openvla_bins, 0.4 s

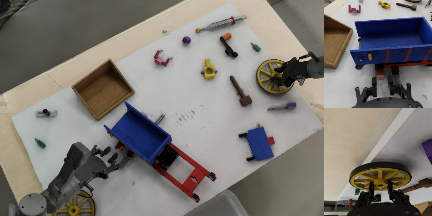R 347 -100 1093, -44 4 90, -48 83 -27, 25. L -145 129 1009, 59 -45 67, 77 56 -31, 21. Camera 1038, 0 -31 -95

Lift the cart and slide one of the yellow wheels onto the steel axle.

129 124 115 128 128 128 45 128 128 128 128 128 128 76
